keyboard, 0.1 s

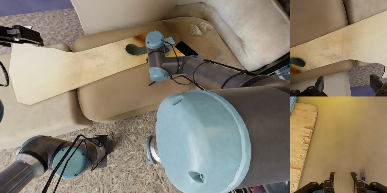R 117 696 399, 18 98 12, 56 0 -83, 33. L -348 329 266, -6 88 46, -99 -2 -10, 88. Camera 743, 6 96 29, 100 -6 0

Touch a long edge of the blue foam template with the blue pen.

R> f1 s7 x1
